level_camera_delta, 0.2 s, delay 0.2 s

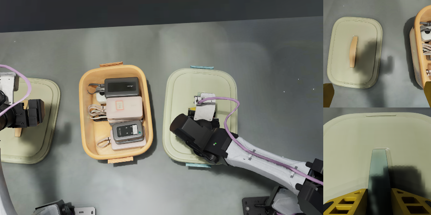R 121 966 317, 5 64 77, 100 0 -6, 26. L -376 806 273, -4 87 49, 100 3 4, 94. Camera 1118, 0 95 32, 100 0 0

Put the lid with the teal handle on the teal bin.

R508526467487511494474 L500500500
